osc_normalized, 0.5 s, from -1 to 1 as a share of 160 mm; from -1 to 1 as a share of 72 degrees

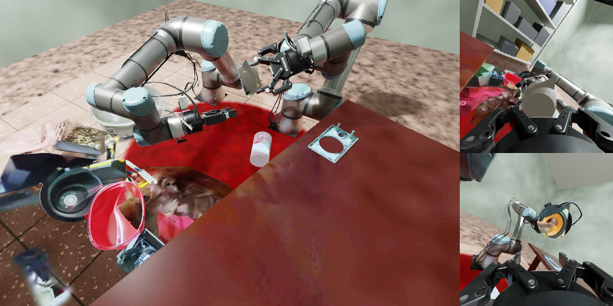R 435 160 346, -74 66 9, 60 59 54, 88. L 388 194 451, 60 -71 -37, -46 -68 57, 80. Camera 957 468 822, -56 -35 -75, -53 85 0

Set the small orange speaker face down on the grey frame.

[-0.222, 0.220, -0.465, -0.246, -0.347, 0.202, -1.00, -0.063, 0.669, -0.162, 0.271, 0.227, 0.003, 0.08]
